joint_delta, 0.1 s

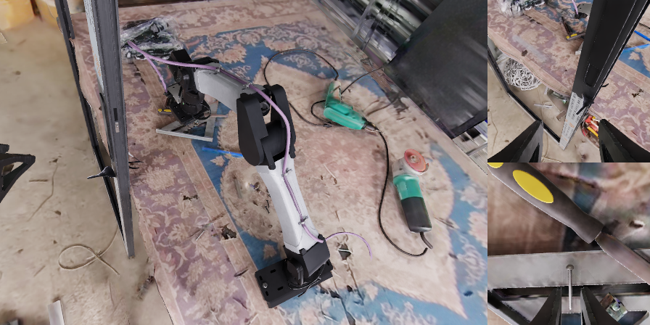R joints 13 145 123 -55 0 -6, 525 -132 27, 21 5 -98, 32 -95 2, 13. L joints 12 68 67 -49 42 38, 310 198 297, 60 -56 -57, -68 -74 2, 39. Camera 22 23 675, 40 -36 -84, -38 -90 20

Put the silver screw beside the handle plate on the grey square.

R500483581404499495499 L500500500500500500499
